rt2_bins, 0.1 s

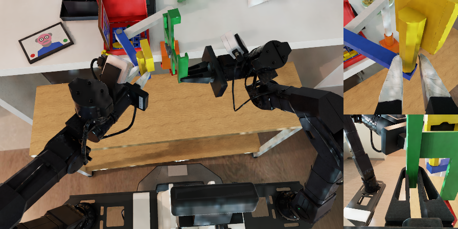R 290 7 235, -20 97 10, 98 20 -3, 12. L 316 105 224, 83 -51 -24, -52 -85 -1, 20. Camera 6 55 705, 38 -3 -93, -6 -100 0

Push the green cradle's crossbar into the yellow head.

0 128 130 127 127 129 128 255 128 128 128 128 128 128 255
